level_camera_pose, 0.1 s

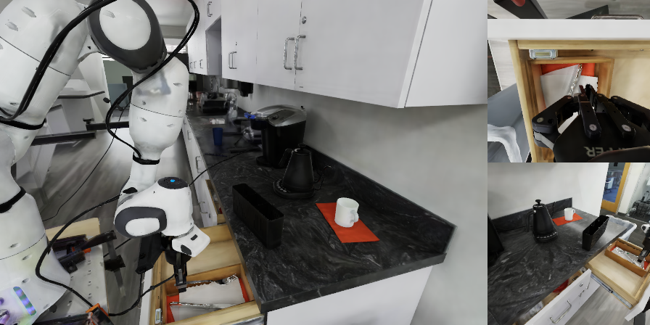R -175 599 519, -1 100 1, -27 -1 96, 12. Camera 525, 0 37 93, 100 -1 0
R456650380499600501473499596012

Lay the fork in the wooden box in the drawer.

R458658379507600502473500596000
